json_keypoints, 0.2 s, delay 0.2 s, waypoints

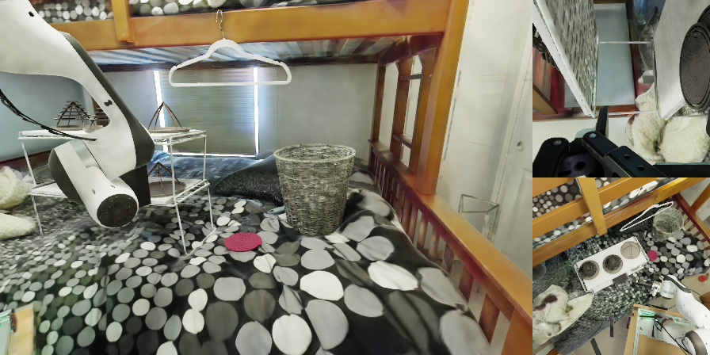R 387 -297 363, 100 0 -4, -4 5 -100, 82. Camera -498 -238 587, 77 -56 -31, -60 -80 -2
{"arm": {"points": [266.9, -296.4, 367.6, 388.7, -299.4, 414.3, 385.0, -294.1, 312.1]}}

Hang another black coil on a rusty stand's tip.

{"arm": {"points": [267.1, -305.8, 355.2, 388.3, -305.8, 403.1, 385.8, -301.8, 301.6]}}
